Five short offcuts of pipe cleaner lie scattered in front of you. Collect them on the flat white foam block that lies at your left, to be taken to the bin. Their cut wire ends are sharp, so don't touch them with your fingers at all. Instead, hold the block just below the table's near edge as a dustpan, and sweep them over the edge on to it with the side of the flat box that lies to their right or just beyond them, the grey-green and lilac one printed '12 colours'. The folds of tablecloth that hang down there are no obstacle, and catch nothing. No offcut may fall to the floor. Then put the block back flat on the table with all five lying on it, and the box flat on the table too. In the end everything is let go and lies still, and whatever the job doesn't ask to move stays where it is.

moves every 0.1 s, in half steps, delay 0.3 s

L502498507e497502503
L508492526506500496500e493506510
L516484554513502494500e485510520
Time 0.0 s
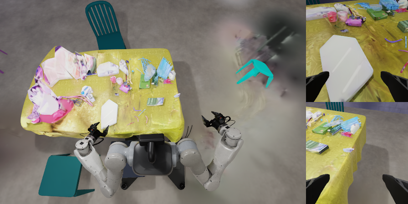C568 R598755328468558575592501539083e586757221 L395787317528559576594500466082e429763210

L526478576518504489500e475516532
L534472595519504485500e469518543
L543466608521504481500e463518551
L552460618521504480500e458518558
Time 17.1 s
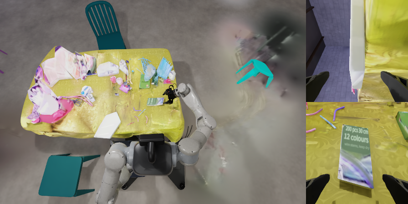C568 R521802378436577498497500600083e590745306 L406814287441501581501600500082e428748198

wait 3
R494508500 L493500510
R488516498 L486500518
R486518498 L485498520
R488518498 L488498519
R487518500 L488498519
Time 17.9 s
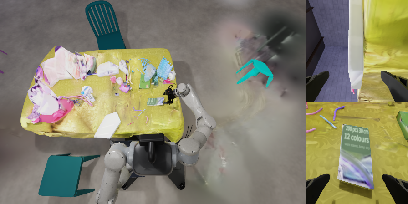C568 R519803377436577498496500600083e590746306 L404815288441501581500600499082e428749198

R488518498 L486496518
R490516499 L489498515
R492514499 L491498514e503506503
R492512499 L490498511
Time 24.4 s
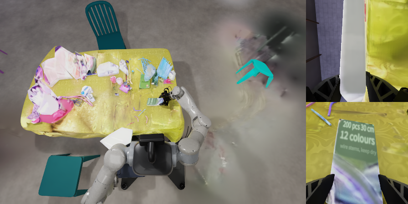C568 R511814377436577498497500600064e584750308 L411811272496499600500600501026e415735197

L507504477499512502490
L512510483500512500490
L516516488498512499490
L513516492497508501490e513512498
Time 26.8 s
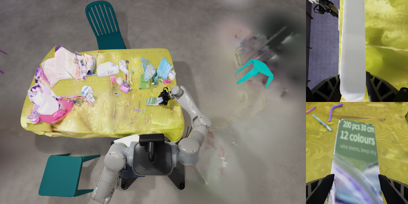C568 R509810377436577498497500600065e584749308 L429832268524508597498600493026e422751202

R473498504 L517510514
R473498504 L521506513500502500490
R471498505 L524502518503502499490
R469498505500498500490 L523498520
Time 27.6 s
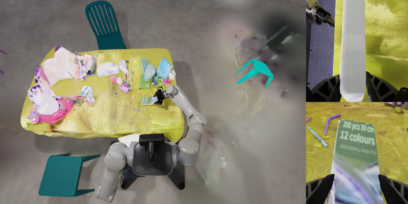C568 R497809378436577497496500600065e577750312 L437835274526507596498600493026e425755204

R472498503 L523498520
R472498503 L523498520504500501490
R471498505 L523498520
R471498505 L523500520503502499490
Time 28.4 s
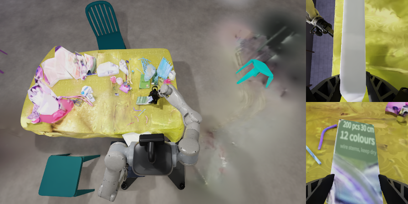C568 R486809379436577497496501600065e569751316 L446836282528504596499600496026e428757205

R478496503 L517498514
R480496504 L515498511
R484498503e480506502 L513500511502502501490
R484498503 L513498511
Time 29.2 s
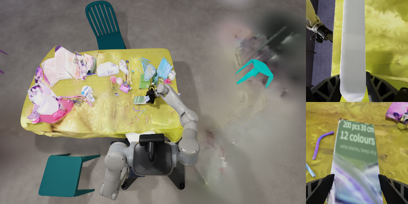C568 R479809380436577497495500600065e563751317 L450835286529502596499600498026e430759206

R492504499 L510498507
R492502499 L506498506
R494504500 L506498506503500499490
R496506499 L506498506
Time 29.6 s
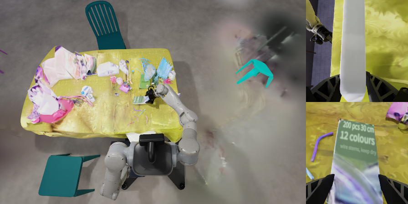C568 R478810380436577497495500600065e562751317 L452835287529502596499600498026e430760206

R498506499 L507500504
R498506499 L506502502
R498504499 L505500504
R496504499 L505500504
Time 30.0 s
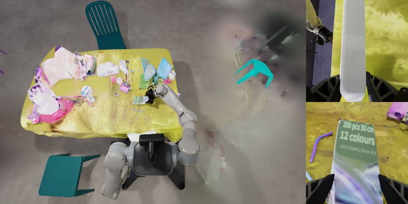C568 R478811380436577497495500600065e561752317 L453835288528501596500600499026e431760206

R496504499 L505500504
R496504499 L507500504
R498506499 L507500504
R498506499 L505498504503502499490
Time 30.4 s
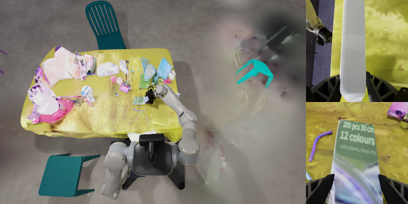C568 R478812380436577497495500600065e561752317 L453835289528501596500600499026e431760207

R498504499 L505498504
R496504499 L505500504
R496504499 L506502502
R496504499 L504500501
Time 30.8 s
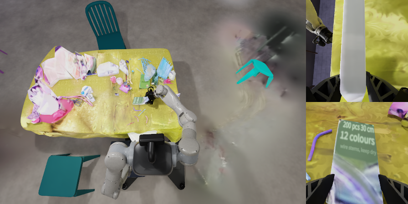C568 R478813380436577497495500600065e561752317 L454835290529500596500600500026e431761207

hold
hold
hold
hold
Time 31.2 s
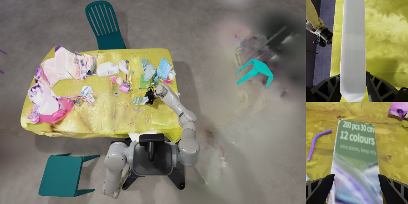C568 R477813380436576497495500600064e561753316 L455835290529500596500600500026e432761207

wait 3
R500502485500498500490
R502502473500496500490
R503502470
R505502470
R505502470
R507502471
R507502471
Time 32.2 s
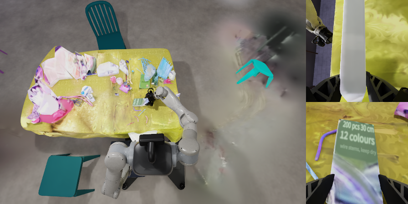C568 R478814375436576496494499600064e564754314 L455835290529500596500600500026e432761207

R509502471
R509502471
R508502469
R508502469
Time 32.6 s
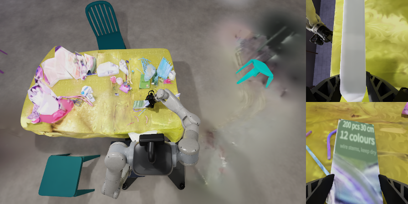C568 R479814370436576496494499600064e568756311 L455835290529500596500600500026e432761207

R509502471
R509502471
R510502470
R508502469
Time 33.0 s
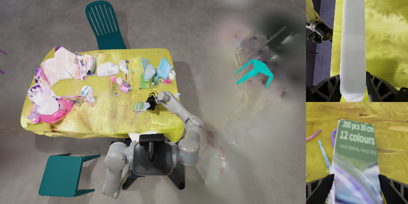C568 R481814365436576496493499600064e573758308 L455835290529500596500600500026e432761207

R507502471
R508502469
R509502471
R507502471
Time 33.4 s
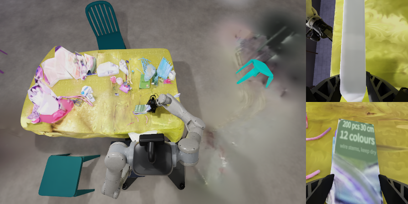C568 R483814359436576496494499600064e577759304 L455835290529500596500600500026e432761207

R506502468
R504502468e509512480
R503502470e507512479
R502502467
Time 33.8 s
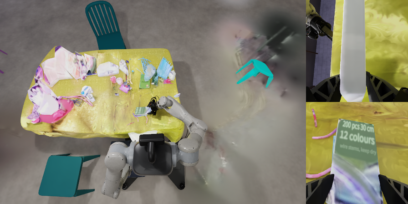C568 R484814354436576497494499600064e580759301 L455835290529500596500600500026e432761207

R503502470
R503502470
R503502470
R502502469
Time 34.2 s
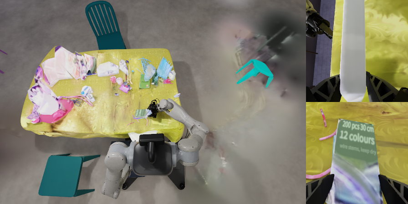C568 R485814348436576496494499600064e583761297 L455835290529500596500600500026e432761207

R502502467
R502502467
R502500469
R502500469
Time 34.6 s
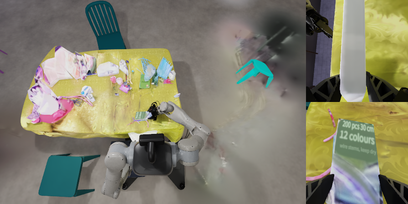C568 R485814342436576496494499600064e585762294 L455835290529500596500600500026e432761207

R502500469
R503502470
R503500470
R502500469
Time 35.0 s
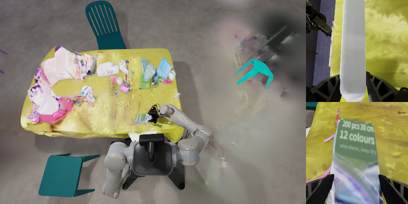C568 R485814336436577496494499600064e587762290 L455835290529500596500600500026e432761207

R501500471
R501500471
R502500469e505508478
R502500469e503508478
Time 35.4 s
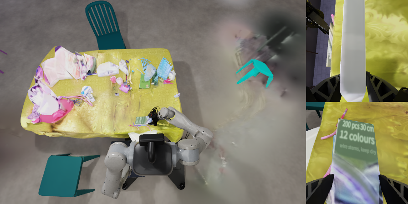C568 R486814331436576496494500600064e590762287 L455835290529500596500600500026e432761207

R502500467
R503500472
R502500473
R502500482
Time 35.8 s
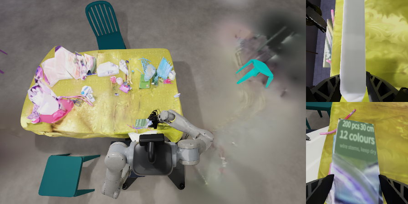C568 R486814325436576496493500600064e591763283 L455835290529500596500600500026e432761207

R501500484
R502500482
R500500479
R500500481
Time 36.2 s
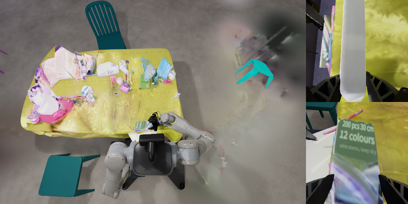C568 R486814320436576496494500600064e593763280 L455835290529500596500600500026e432761207

R500500485
R502500488
R502498488
R501496490
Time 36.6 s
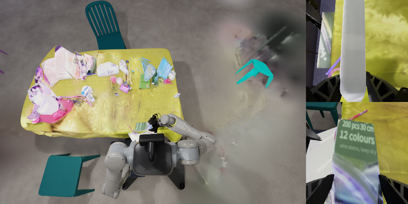C568 R486814317436576496494500600064e594763278 L455835290529500596500600500026e432761207

R499496496
R499478508
R499460516
R497468516
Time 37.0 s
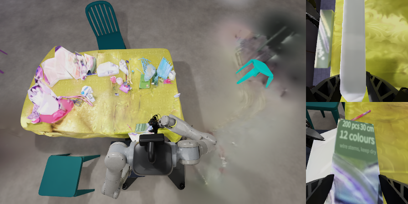C568 R487813315436576496493500600064e594762277 L455835290529500596500600500026e432761207

R498488508
hold
hold
hold
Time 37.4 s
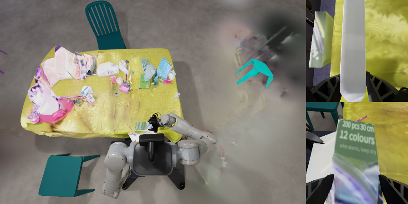C568 R487809317436577496494500600064e594762279 L455835290529500596500600500026e432761207

hold
R489498507
R481498515
R480500517
R480502517
R480502517
R480500517
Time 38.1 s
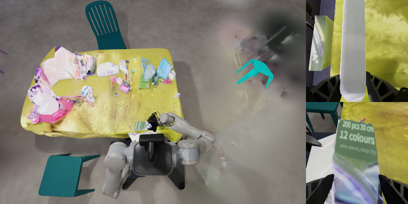C568 R484808319436576496493500600064e592763281 L455835290529500596500600500026e432761207

R482502517
R479502519
R480502517
R480500517
